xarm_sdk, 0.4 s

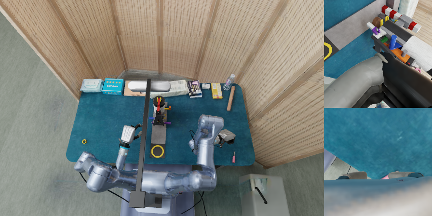R 282 -445 163, -12 -13 -98, 66 -75 2, 35, tips -11 100 122, -23 125 146, -29 85 92, -45 83 82, -60 78 70. L 322 109 217, 51 -68 -52, 70 -2 71, 30, tips -2 93 115, 16 118 144, 19 65 66, 34 65 59, 50 71 53. Camera -83 -48 1322, 46 2 -89, 5 -100 0
right.set_servo_cartesian([281.8, -444.9, 163.1, 178.8, 10.0, 41.4])
right.set_gripper_position(306)
right.move_thumb(-10.5, 99.6, 122.0)
right.move_index(-22.7, 125.0, 145.9)
right.move_middle(-29.5, 84.8, 92.0)
right.move_ring(-45.0, 82.8, 82.1)
right.move_little(-60.0, 78.1, 70.2)
left.set_servo_cartesian([322.5, 108.9, 217.0, 126.3, 27.9, 55.6])
left.set_gripper_position(266)
left.move_thumb(-2.3, 93.0, 115.1)
left.move_index(16.0, 118.1, 143.7)
left.move_middle(18.7, 65.1, 66.2)
left.move_ring(33.8, 65.4, 59.1)
left.move_little(50.0, 71.2, 53.3)

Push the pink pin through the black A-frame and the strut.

right.set_servo_cartesian([251.0, -473.4, 126.4, 178.8, 0.9, 26.0])
right.set_gripper_position(281)
right.move_little(-60.1, 78.1, 70.3)
left.set_servo_cartesian([322.5, 108.7, 217.2, 126.3, 27.9, 55.5])
left.set_gripper_position(312)
left.move_thumb(-2.3, 93.3, 114.6)
left.move_index(16.0, 117.6, 143.5)
left.move_middle(18.6, 65.1, 66.1)
left.move_little(49.9, 71.3, 53.2)
